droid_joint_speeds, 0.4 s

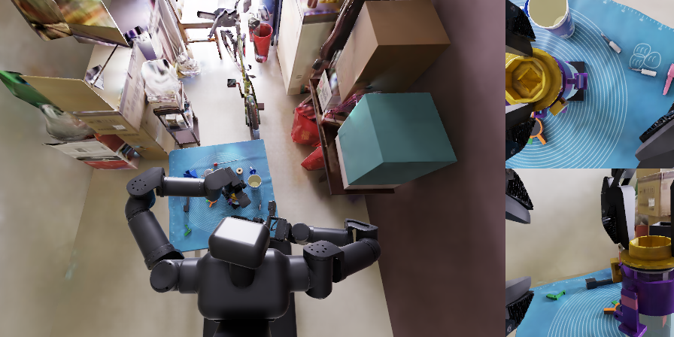R joints -32 -62 90 -136 -124 -8 -4, 204 70 261, 23 92 -33, -16 -29 -94, 62. L joints 89 144 72 -124 -6 33 -74, 354 61 240, 1 0 -100, -56 83 -1, 54. Camera 74 -34 1341, 35 0 -94, -2 -100 -1

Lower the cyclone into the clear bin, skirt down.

[0.00, 0.00, 0.00, 0.00, 0.00, 0.00, 0.00, 0.23, 0.01, 0.00, -0.01, 0.01, -0.01, -0.01, 0.01, 0.84]
